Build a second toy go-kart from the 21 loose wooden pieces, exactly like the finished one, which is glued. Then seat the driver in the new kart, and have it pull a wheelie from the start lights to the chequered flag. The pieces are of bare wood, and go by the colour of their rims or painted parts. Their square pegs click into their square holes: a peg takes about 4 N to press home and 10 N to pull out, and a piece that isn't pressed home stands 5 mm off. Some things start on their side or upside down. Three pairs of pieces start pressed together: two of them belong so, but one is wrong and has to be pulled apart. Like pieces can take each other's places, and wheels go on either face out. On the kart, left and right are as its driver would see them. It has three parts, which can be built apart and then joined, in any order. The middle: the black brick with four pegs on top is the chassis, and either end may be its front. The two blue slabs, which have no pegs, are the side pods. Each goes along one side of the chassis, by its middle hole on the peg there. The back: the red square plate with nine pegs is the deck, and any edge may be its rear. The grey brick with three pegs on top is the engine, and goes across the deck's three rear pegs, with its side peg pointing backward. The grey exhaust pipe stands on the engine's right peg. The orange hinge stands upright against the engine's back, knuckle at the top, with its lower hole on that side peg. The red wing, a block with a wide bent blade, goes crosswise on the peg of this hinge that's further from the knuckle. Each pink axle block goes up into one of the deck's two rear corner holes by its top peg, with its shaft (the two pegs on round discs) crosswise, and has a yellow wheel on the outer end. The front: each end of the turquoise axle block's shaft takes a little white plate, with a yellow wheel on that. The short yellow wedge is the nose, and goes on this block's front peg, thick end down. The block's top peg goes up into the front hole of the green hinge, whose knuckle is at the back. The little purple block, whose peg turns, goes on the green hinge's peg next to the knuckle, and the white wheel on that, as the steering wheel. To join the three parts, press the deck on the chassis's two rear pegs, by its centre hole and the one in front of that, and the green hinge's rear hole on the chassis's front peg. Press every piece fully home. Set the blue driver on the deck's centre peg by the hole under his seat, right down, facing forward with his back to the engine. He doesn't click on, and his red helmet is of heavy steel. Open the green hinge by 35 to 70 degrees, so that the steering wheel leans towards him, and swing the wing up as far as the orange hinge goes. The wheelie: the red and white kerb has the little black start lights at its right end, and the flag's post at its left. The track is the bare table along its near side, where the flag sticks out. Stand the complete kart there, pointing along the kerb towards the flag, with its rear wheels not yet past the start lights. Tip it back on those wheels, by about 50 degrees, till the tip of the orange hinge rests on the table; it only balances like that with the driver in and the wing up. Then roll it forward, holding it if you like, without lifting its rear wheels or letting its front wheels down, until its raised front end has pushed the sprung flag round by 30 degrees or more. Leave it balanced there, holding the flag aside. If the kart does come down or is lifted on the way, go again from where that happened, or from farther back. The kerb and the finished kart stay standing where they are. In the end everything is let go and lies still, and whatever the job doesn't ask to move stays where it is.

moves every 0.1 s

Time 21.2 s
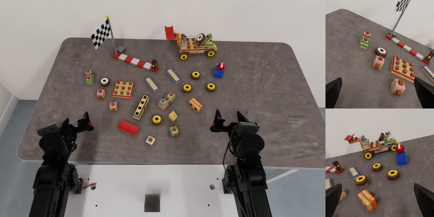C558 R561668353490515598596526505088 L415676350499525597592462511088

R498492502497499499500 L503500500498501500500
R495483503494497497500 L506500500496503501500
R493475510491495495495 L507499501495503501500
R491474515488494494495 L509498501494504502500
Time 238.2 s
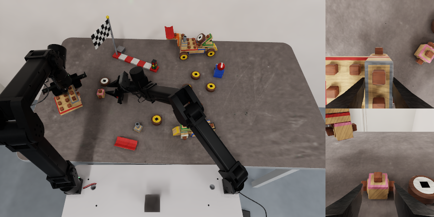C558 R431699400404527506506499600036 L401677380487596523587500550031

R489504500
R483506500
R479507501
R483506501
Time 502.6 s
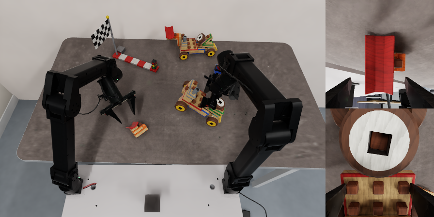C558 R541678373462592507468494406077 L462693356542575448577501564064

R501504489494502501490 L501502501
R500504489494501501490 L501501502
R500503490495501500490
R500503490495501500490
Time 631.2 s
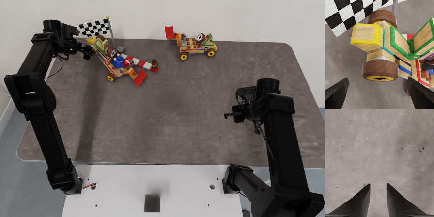C558 R573671350495591541599499515019 L409669436528571565592500460072

L492479479
L494481482
L495485484
L499492490
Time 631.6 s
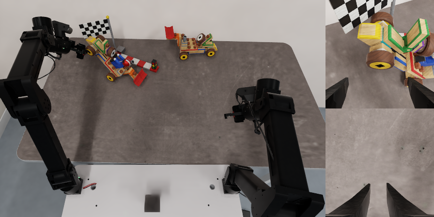C558 R573671350495591541599499515019 L406661429528570565592500460072

L500497495
L501500498
hold
hold
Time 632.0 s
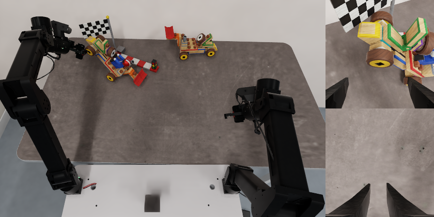C558 R573671350495591541599499515019 L405661428528571565592500460072

hold
hold
hold
hold
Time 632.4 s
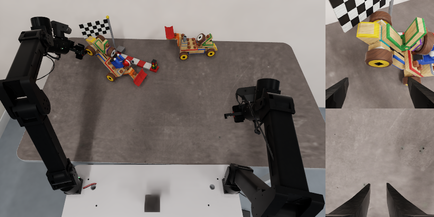C558 R573671350495591541599499515019 L406661428529570565591499459072

hold
hold
hold
hold
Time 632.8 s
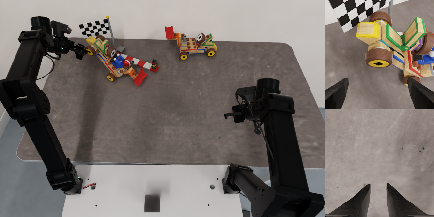C558 R573671350495591541599499515019 L406661428530570565591499459072

hold
hold
hold
hold
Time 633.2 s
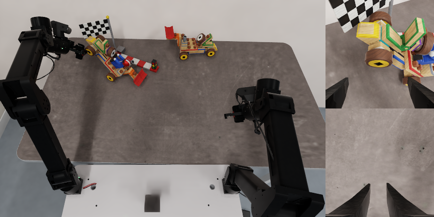C558 R573671350495591541599499515019 L406661428530570565591499459072

hold
hold
hold
hold
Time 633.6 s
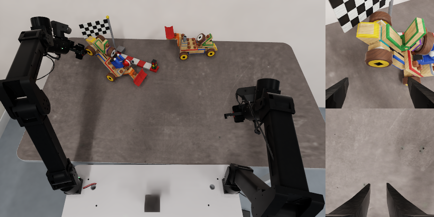C558 R573671350495591541599499515019 L406661428530570565591499459072

done
